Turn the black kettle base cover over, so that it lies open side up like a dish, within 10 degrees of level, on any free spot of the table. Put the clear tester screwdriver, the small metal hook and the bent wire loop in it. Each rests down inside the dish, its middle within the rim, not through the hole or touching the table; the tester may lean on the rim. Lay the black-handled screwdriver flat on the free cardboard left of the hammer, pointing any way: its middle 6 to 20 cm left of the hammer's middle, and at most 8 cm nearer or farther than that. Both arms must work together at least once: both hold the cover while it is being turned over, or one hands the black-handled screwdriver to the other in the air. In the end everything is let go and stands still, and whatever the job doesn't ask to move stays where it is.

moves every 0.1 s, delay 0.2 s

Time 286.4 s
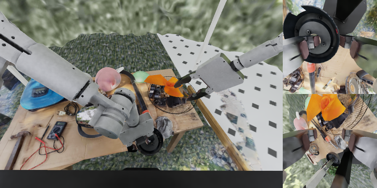C550 R562637372456586527572552454101e657504286 L500682308512599500408511462062e421526316 E500550

R500502501e503496506 L500503500e504497503
R500503500e503495508 L500503500e504497504
R500503500e504495508 L500503501e504497504
Re502496505 Le502496502
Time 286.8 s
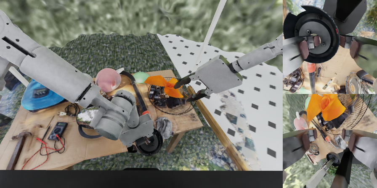C550 R563640370456585528572552454101e659505284 L501685305512599500408511463062e423527313 E500550

R500502501e502498504 L500502500e501499502
R500503500e502499504 L501503500e501500502
R500503500e502499504 L500503500e501500502
Re502499503 Le500499502
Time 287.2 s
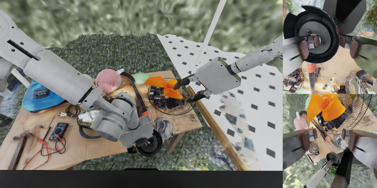C550 R561642371456585527572552454101e657506286 L498688306512599499408511463062e421528315 E500550

hold
hold
hold
hold
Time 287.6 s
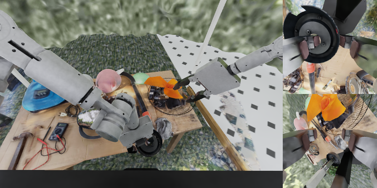C550 R561642371456585527572552454101e656506287 L498688306512599499408511463062e422529315 E500550

R496501502 L503501496
R491503503500501500500 L506503493500501499500
R480508505500504500500 L508505488500503499500e500514505
R471511508500506500500 L509506485500504499500e500520507
R466513508499505499500 L511507482499504499500
R464514509499505499500 L510508484499503499500
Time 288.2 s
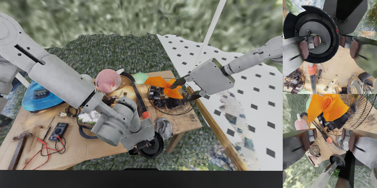C550 R555645374457585530570552451101e651506291 L501690303513599500407512465062e423532316 E500550

R464514509500506499500 L511507484499503499500e503519504
R464514508500506499500 L510507484499504499500e501523505
R464515508500505499500 L511508482499503499500
R466516508500506500500 L510507484500503499500
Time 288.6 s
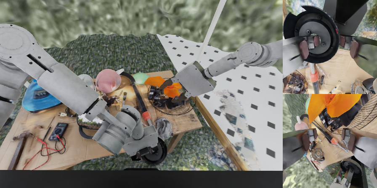C550 R538651378461586534564551443101e630503302 L506694295514599497405513471062e425540317 E500550

R469517507500506500500 L509508486500504499500e502523503
R472517507500505499500 L507510487499503500500e498530505
R476519506499505499500 L508511485499502499500
R478520506499506499500 L507512488
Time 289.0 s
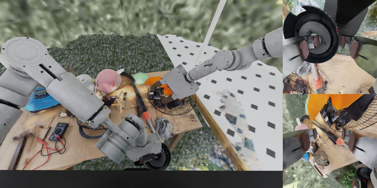C550 R524658382465586537558551437101e611504308 L510698289515599496404514475062e427548318 E500550

R481521505500506499500 L504513491500502500500e500525502
R483521504500505499500 L504514492e496531503
R485522504499505499500 L504515490499501499500
R485522505500506500500 L502516494
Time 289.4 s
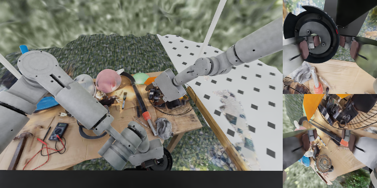C550 R516667385469586540552550431101e594508311 L513703285516599496404515478062e428557318 E500550

R485521504500506500500 L500517496501501500500e497527500
R486521503499505499500 L500517497e495532500
R490514502 L501517494
R495507501 L500518495500501500500
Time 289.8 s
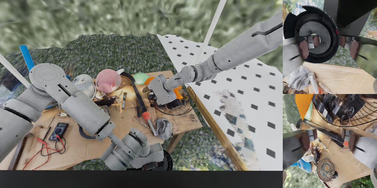C550 R511675387473587542546550427101e582513312 L513709284516599497403515479062e428566318 E500550

R499503500 L500518497e496527497
L500517497e493532496
L501518494500500499500
L501518495
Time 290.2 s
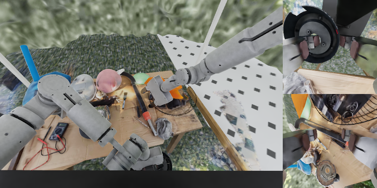C550 R509678388474587542546550426101e577515312 L513718283516599497403516480062e427577317 E500550

L499515496
L499511498501501500500e497520495
L500506499e496516496
L500502497
